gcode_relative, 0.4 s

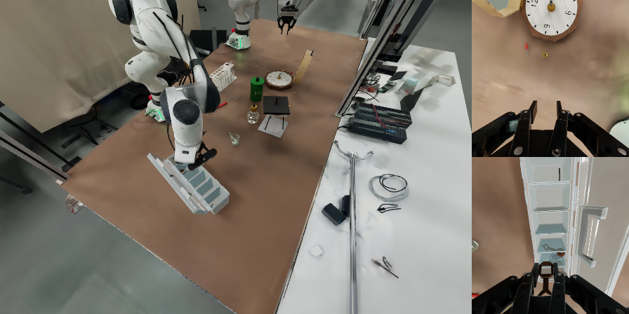R 449 -828 191, -29 9 -95, -32 -95 1, 30. L 404 420 230, 0 -1 -100, -93 -36 0, 38. Camera 852 -1125 857, -29 49 -82, 88 48 -2

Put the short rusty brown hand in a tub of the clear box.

T1 G91 G1 X-0.4 Y-4.0 Z-22.1 A0.2 B0.4 C-0.3 S0.0
T2 G91 G1 X0.0 Y0.0 Z0.0 A0.0 B0.0 C0.0 S37.9
